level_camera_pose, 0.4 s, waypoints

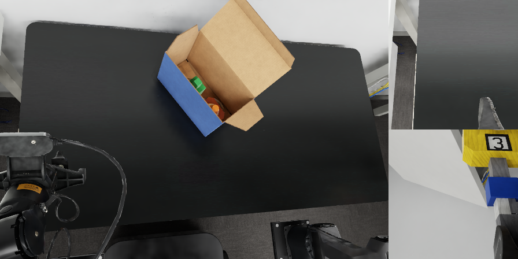R 830 565 35, 61 59 53, -79 50 36, 16. L -131 581 80, -4 83 56, 100 0 6, 35. Camera 850, 24 94 25, 97 -25 0
R707641259561559553421550536016 L467645270496583556600500506035

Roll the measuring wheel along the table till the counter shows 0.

R712641252560558555429508570000 L467645270496583556600500506036
